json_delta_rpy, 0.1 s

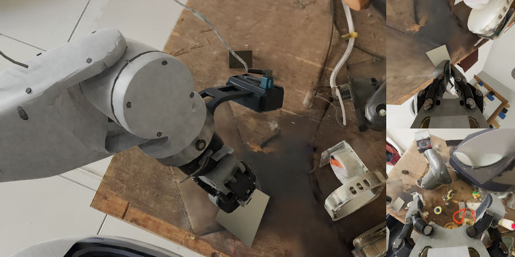R 453 -433 223, 73 33 -59, 40 -92 -1, 126. L 295 -137 59, -16 -54 -83, -26 -79 56, 0. Camera 206 -143 705, 23 15 -96, 33 -94 -7

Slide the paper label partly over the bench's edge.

{"left": {"position": {"x": -4.8, "y": -5.6, "z": -3.6}, "rotation": {"roll": -0.4, "pitch": 0.4, "yaw": -0.1}}}
